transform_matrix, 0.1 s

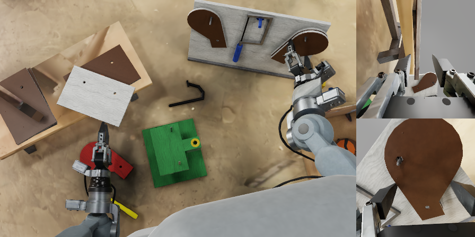R 477 -392 184, 89 -25 -37, -44 -63 -63, 83. L 377 210 131, 97 -22 -1, 1 2 100, 35. Camera 112 45 1191, 22 -5 -97, -21 -98 0
right matrix: 0.073 -0.443 0.894 0.477 -0.730 -0.634 -0.254 -0.392 0.680 -0.634 -0.370 0.184; gripper: 0.083
left matrix: 0.224 0.015 0.974 0.377 0.974 0.021 -0.224 0.210 -0.024 1.000 -0.010 0.131; gripper: 0.035

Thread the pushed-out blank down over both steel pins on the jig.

right matrix: 0.065 -0.448 0.892 0.477 -0.730 -0.630 -0.263 -0.393 0.680 -0.634 -0.368 0.183; gripper: 0.100
left matrix: 0.213 -0.023 0.977 0.400 0.977 0.006 -0.213 0.214 -0.001 1.000 0.024 0.125; gripper: 0.034
